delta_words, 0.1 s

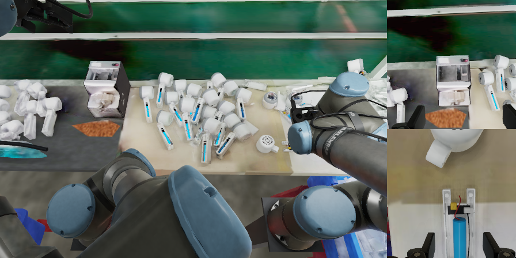R 394 723 366, 0 100 -1, 2 1 100, 58. L -340 336 477, 1 87 49, 100 0 -2, 88. Camera 764, 0 86 51, 100 0 0

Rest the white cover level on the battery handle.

R up 12 away 1 cw 8 tipright 1 open 1
